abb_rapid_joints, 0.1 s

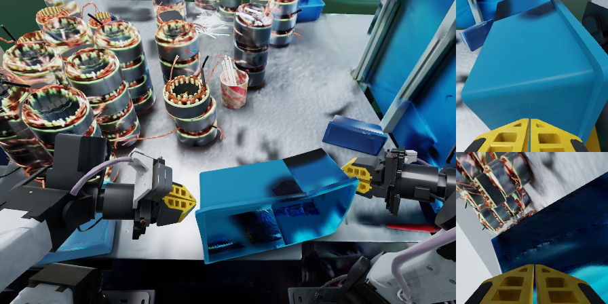R joints -47 82 46 -88 -61 -8, 195 -226 167, 45 80 -40, -60 -6 -80, 0. L joints -8 45 18 -24 68 49, 145 56 153, 11 -95 -29, -99 -11 -2, 0. Camera -81 -1 569, 63 -2 -77, -2 -100 1
T_ROB_R: MoveAbsJ [-47.0,82.1,46.0,-88.3,-60.9,-8.2], vmax, fine, tool0;
T_ROB_R: g_MoveTo 0.0;
T_ROB_L: MoveAbsJ [-8.1,44.9,18.2,-23.6,68.0,49.0], vmax, fine, tool0;
T_ROB_L: g_MoveTo 0.0;

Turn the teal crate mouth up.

T_ROB_R: MoveAbsJ [-44.2,85.4,45.4,-87.8,-59.5,-0.5], vmax, fine, tool0;
T_ROB_L: MoveAbsJ [-9.8,44.7,19.1,-21.3,64.3,37.0], vmax, fine, tool0;
T_ROB_L: g_MoveTo 0.3;
